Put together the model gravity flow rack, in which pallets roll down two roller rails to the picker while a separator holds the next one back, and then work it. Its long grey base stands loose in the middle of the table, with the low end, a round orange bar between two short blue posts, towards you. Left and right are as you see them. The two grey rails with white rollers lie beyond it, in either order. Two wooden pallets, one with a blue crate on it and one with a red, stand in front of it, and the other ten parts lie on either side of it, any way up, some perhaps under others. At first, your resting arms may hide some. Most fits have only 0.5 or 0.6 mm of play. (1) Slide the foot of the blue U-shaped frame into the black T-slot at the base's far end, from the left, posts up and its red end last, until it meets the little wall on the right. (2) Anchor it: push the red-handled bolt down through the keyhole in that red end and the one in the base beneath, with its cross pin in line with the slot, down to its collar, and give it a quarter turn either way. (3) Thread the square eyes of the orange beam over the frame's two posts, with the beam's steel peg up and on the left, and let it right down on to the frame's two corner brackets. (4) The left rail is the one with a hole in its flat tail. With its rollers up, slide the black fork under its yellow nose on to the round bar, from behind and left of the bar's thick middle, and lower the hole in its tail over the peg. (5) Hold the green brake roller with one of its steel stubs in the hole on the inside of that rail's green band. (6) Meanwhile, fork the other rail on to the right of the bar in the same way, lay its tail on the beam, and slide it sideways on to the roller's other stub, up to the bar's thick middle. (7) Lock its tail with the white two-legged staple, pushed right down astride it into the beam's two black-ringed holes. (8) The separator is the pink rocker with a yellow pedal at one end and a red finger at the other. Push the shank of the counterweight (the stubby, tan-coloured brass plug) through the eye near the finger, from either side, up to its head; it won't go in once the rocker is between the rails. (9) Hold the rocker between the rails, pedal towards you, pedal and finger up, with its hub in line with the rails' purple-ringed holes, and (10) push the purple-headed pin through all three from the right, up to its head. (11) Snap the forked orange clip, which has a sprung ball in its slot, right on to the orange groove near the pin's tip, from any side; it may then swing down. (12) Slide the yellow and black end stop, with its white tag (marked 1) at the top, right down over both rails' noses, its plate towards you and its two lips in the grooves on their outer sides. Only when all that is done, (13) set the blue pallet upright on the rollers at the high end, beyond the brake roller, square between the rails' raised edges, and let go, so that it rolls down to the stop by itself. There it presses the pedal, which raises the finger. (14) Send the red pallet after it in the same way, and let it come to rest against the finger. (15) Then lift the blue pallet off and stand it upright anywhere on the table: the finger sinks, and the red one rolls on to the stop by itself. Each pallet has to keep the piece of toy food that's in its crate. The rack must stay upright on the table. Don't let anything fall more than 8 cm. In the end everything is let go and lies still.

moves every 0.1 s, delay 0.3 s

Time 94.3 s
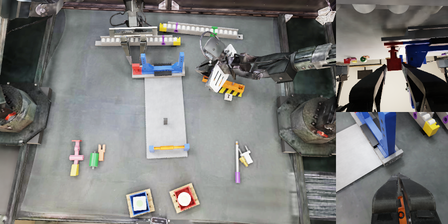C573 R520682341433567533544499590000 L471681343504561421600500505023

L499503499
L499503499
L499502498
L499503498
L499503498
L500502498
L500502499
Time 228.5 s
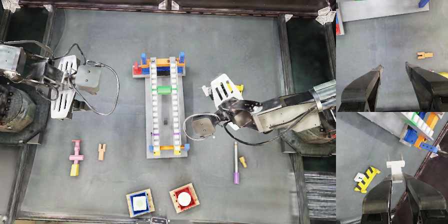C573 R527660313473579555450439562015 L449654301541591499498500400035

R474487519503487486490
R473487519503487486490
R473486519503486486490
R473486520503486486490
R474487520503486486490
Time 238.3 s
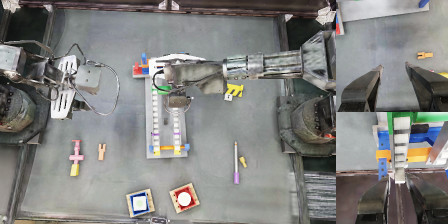C573 R503665340499581559400500497023 L449654301541591499498500400035

R496486491501498502500
R496489495501498502500
R495490496
R495490496500498503500
R496491496
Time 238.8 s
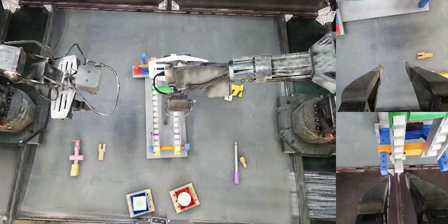C573 R503660336498581559400500497023 L449654301541591499498500400035

R496493497
R497495498
R499498499
hold
hold
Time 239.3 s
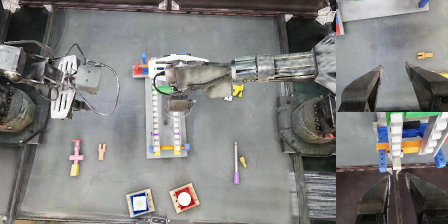C573 R502658336496580559400498496023 L449654301541591499498500400035

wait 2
R508503492495499498500
R515506483490498497500
R524510475485497496500
R529513470483496494500
R524512476486497495500
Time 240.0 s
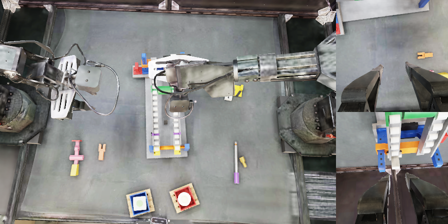C573 R502657334495582556400497495023 L449654301541591499498500400035

R525514476485497495500
R528516473483496494500
R525514478486498495500
R526517478486498495500
R529520476484498494500
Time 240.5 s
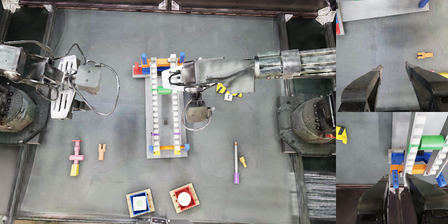C573 R510659323496592539401500489023 L449654301541591499498500400035

R526518480485498494500
R526518479485499494500
R528521476483498493500
R525519478485498494500
R527519477485499494500
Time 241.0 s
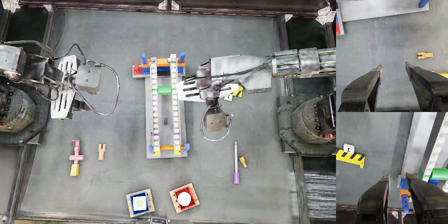C573 R520664312498599517402501482023 L449654301541591499498500400035

R529521474483498493500
R526519478485499493500
R527519477485499493500
R530521474483498493500
R526519477485499494500
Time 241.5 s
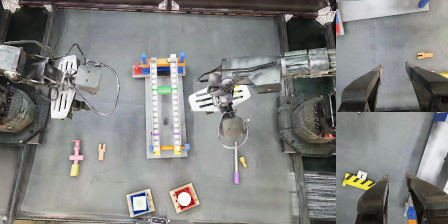C573 R530669300504600493403502475023 L449654301541591499498500400035

R527518476484499493500
R529519474482499493500
R527518477485499493500
R525517479486500493500
R523516480487499493500
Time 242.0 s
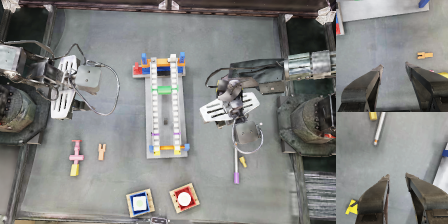C573 R539675289510595471405500468023 L449654301541591499498500400035

R522515482488500492500
R520515485490501492500
R517513489492501493500
R516512491493501493500
R515512492494501493500
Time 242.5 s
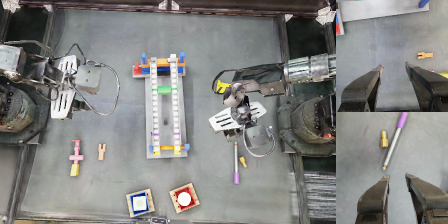C573 R546678281514589457407497464023 L449654301541591499498500400035

R514511492494501493500
R514511493495501494500
R514511493495501494500
R514510492494501493500
R513510493495502493500
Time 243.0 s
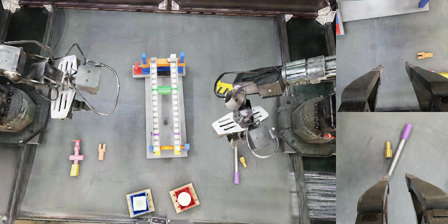C573 R550680277517585450407496462023 L449654301541591499498500400035

R512509496496502494500
R509508498497502495500
R509507498498502494500
R508507498498502494500
R508507499498502494500
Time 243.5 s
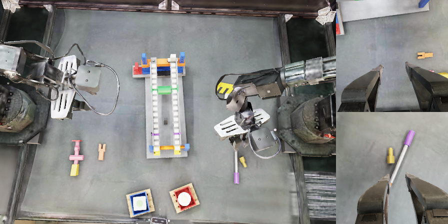C573 R551681275518582446408495462023 L449654301541591499498500400035

R507505499499502496500
R505503500499501497500
R502502499
hold
hold
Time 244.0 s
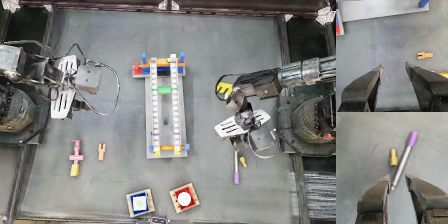C573 R553683274520581445407498463023 L449654301541591499498500400035

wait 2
R502507495
R504513491
R504513491501500500500
R504512490
R504511491
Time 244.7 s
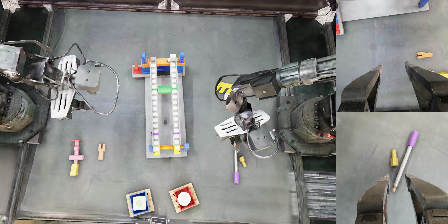C573 R554684274521580444407499464023 L449654301541591499498500400035

R503510492
R502506494
R502505494
R503506494
R503507493
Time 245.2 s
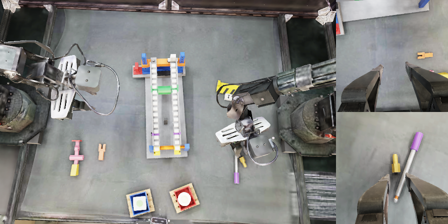C573 R555689271521580444406500465023 L449654301541591499498500400035

R503508493
R502505495
R503503497
R504503497
R503502498
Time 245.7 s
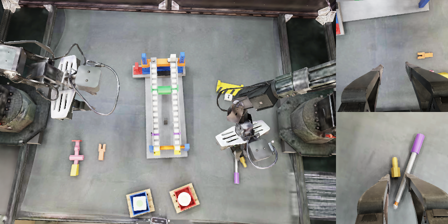C573 R555691269520580444406500466023 L449654301541591499498500400035

R504502498501497499500
R504502498500497499500
R503502498
R502502499
R502502500
R502501500
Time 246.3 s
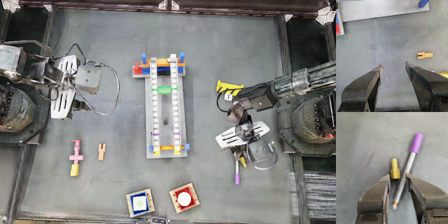C573 R555692268520580444406500465023 L449654301541591499498500400035

R502501500
R502502500
R502502500
R501501500
R502501500
R501501500
R502502500
R502502500501499500478
R501501500501499500478
R502502500501499500486
R502502500501499499486
R502502500501499499487
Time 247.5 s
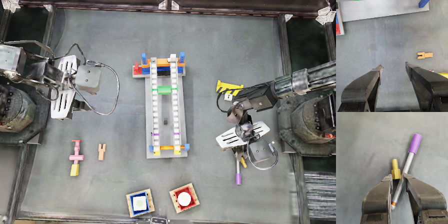C573 R555691268521580443406499465015 L449654301541591499498500400035

R501502501
R501502501
R501503500501499500488
R500503501501500500490
R500494501501500500491
